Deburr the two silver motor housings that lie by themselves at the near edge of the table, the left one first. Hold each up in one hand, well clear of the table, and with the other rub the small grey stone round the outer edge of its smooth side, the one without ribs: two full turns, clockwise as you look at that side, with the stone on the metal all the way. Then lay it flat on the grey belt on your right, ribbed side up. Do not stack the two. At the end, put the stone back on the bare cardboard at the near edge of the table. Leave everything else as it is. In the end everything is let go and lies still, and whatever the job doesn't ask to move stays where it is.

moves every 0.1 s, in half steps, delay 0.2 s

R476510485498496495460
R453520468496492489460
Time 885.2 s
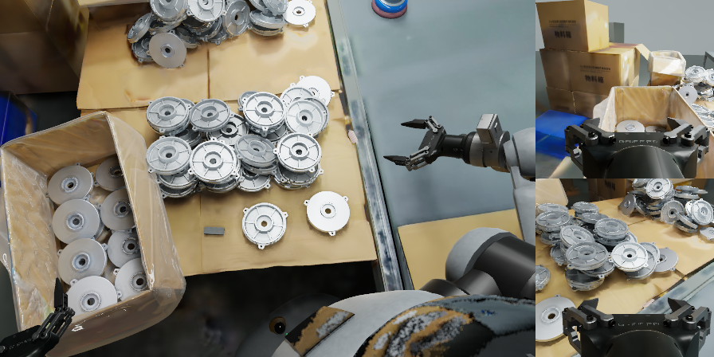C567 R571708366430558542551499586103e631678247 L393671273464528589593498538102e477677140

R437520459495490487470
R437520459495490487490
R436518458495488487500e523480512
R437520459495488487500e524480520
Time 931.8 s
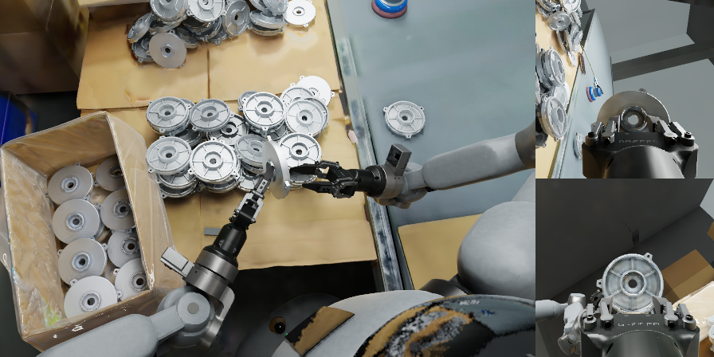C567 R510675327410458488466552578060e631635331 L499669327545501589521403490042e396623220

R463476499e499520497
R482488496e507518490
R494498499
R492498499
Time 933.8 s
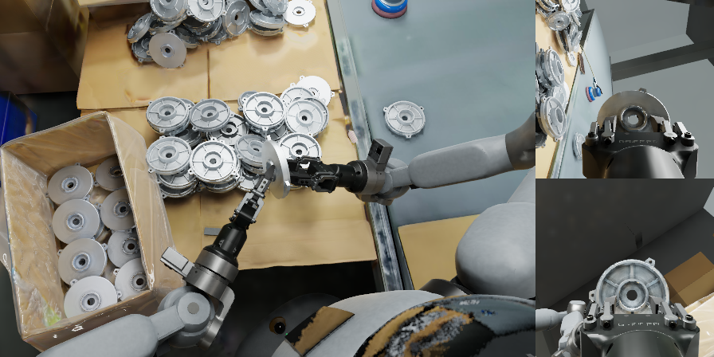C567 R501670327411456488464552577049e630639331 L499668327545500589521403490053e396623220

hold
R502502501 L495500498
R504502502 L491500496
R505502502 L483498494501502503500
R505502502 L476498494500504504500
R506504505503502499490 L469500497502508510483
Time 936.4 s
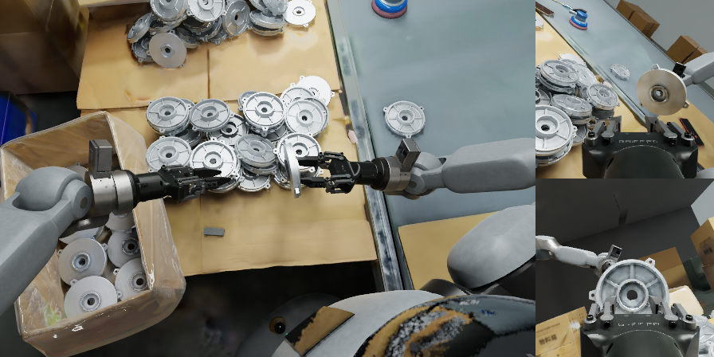C567 R510678331403476494486533593049e641630319 L476677328581549533557449436037e403589229

R509510504510508492490 L477550496507524527500
R510510502510508492490 L476560494506524527500
R511510500510506493490 L478562490506524527500
R508510501510506493490 L478562490506524527500
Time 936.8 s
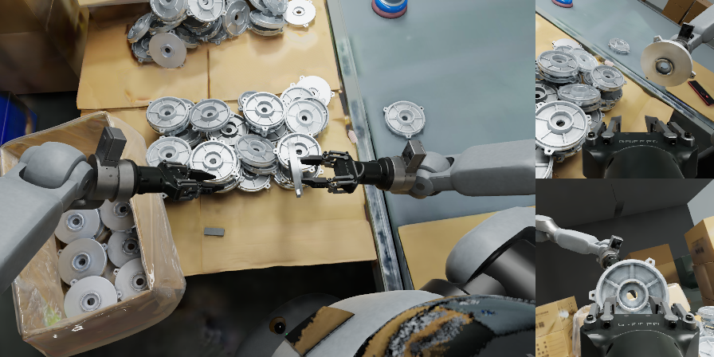C567 R512680332402483496492526596049e644629315 L472686327575563521552464423037e407587238

R509510504510508493490e517502468 L481562489506524527500
R510508502510508493490 L481564489506524527500
R510508502510508493490 L481564489506524527500
R506508501510506493490e525522445 L481562489506526527500e517506532
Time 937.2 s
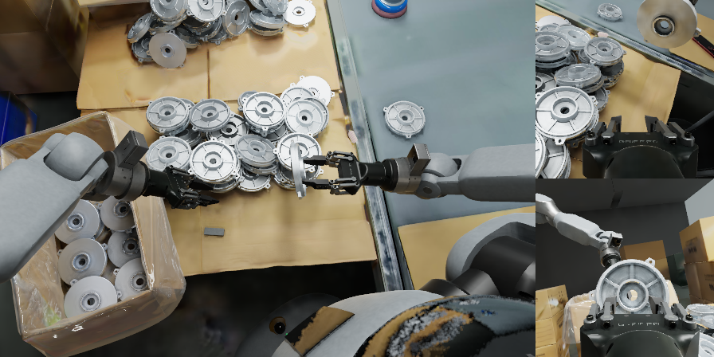C567 R514683333401489501499517599049e648629309 L468700324562578510541478411037e412586246

R507508503510506493490e531540422 L481562489506526527500e516508529
R509502509511508496490 L484560491506524527500
R507500508511508496490 L485560489506524527500
R505504504507506494490e514534439 L485562485504526526500
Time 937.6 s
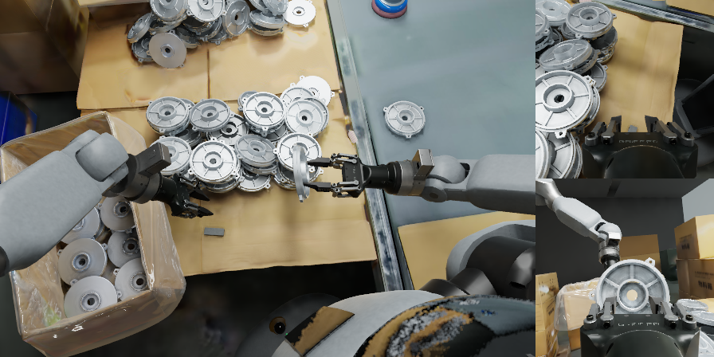C567 R515685333400494503503510599049e651631300 L464712322548587504529488405037e415587252

R505504502506504496490e511544431 L484560482504524526500e513518525
R504494506506504501490 L492538488502514514500e496520509
R500494504504504500490 L500530491502512510500
R499498502e501530459 L491532496502514514500
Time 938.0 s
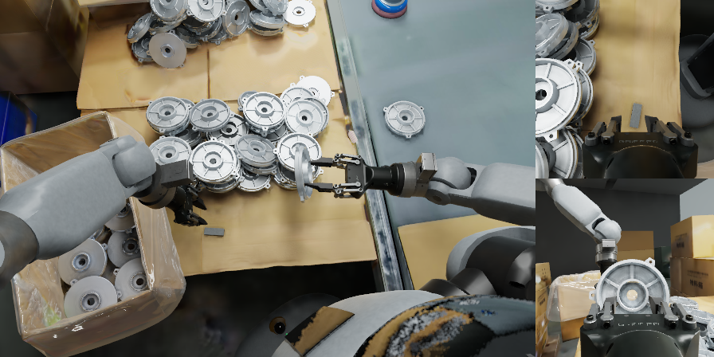C567 R517687334400497507506504600049e654638289 L461724319532595500513496401037e420588259

R502500501503502499490e502536452 L493534490501514513500
R501496507 L493524490500510509500e489522500
R498494504 L493520492500508509500e483526494
R500498500503502499490e498520475 L500518496502506505500
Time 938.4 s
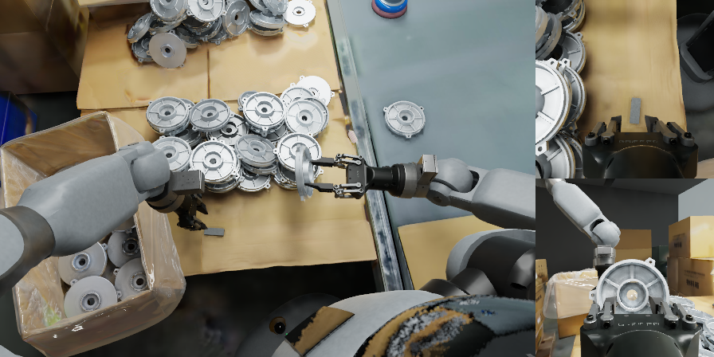C567 R517687334400499508508503600049e654642283 L459729319523597499504498400037e422589261

Re497524468 L502516496502506505500
R499494502 L499512497502504505500
L498512495500504504500e490518498
L496510494500504504500e485522493
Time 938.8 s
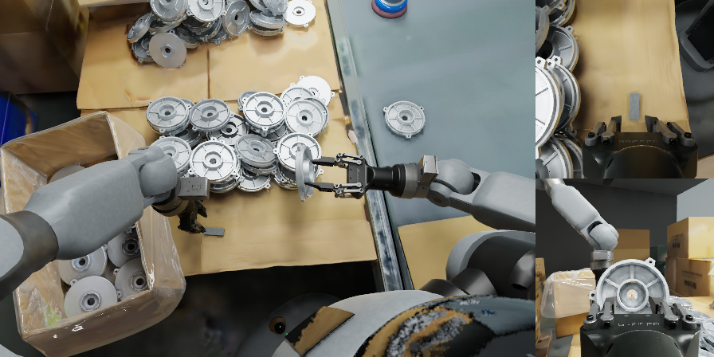C567 R517687334400499509509502600049e654644280 L459732318519598500500500400037e420593261

R502502501e496522474 L502508496501502503500
R502504501503502497490e496524470 L501508498501504503500
R502500505 L499510497500504504500
L499508497e493514497
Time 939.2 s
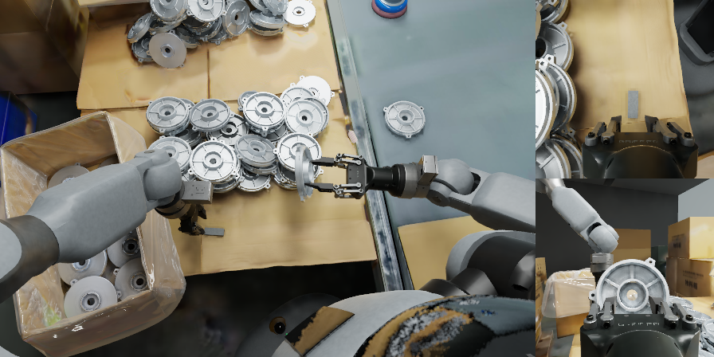C567 R517687334400499509509501600049e653646278 L458734317516599500497500400037e419595261

L499504497e490514493
hold
hold
hold
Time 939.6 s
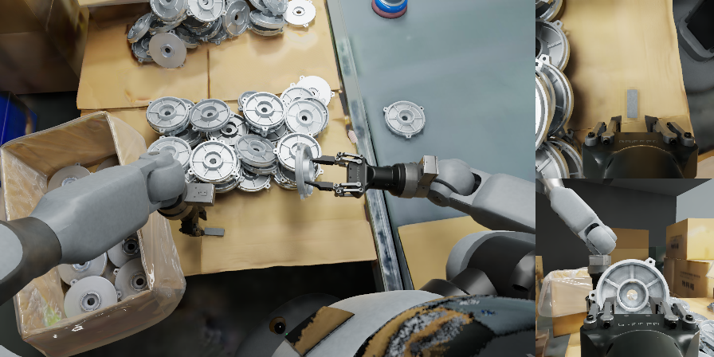C567 R517687335400499510510500600049e653646276 L458736317514599500496500400037e418597261

hold
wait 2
L512512499
L523524497
L530532496499502497493
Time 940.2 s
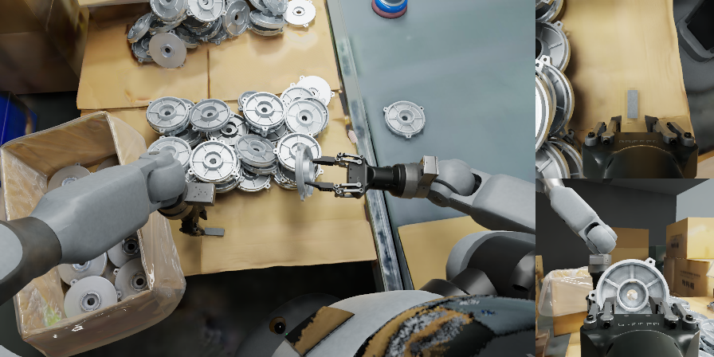C567 R517687335400500510510500600049e653647276 L458736317514599500496500400037e418597261

L525528498501500498493e492538503
L515524500500500500495e487538499
L515518500
L512516503
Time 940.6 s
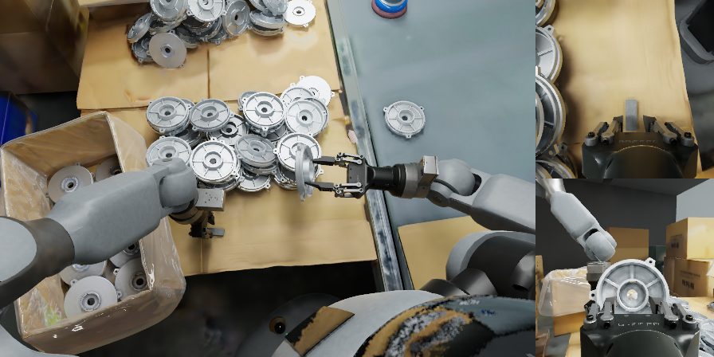C567 R517687335400500510510500600049e653647276 L463742316514599499495500400031e418602263

L506510507
L502510505e492520494
L499512506e490524493
L501516503
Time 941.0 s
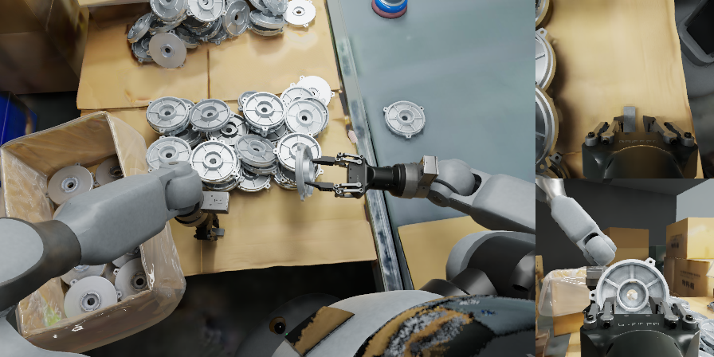C567 R517687335400500510510500600049e653647276 L465744316514599499495499400030e418606263

L498514504
L498506505503498499470
L498502505502500501470
L499502502500500500481
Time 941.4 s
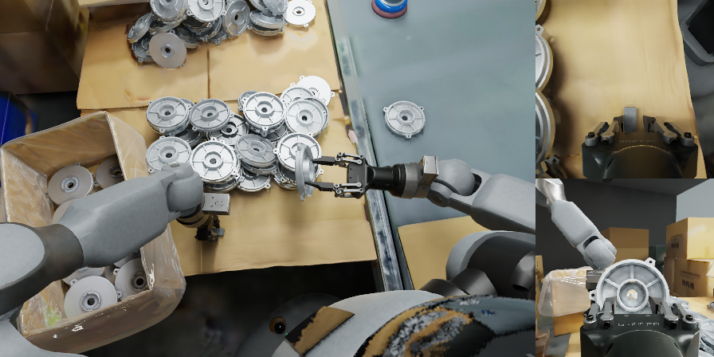C567 R517687335400500510510500600049e653647276 L465747316514599499495500400025e417610263

L500502500500500500482
L499502502500500500483
L499502502500500500483
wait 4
L500496500
L500492500
L503476503503500499490
L505464504
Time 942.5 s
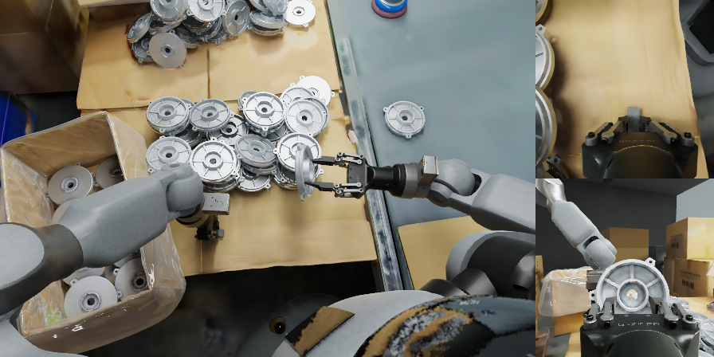C567 R517687335400500510510500600049e653647276 L465747316514599499495500400018e417609263

L517446510509502495490
L528436515515504491490e473476462
L541426521522506486490e467478452
L552422526525506483490
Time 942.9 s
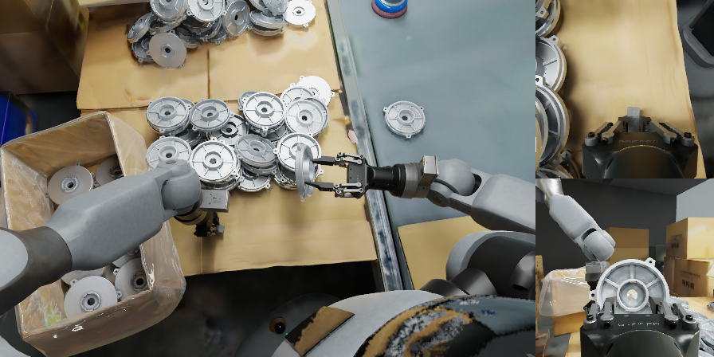C567 R517687335400500510510500600049e653647276 L467737318517598505495506400018e414605258

L558416528528508482490
L561416530531510481490
L561416530531510481490
L562416528531508481490
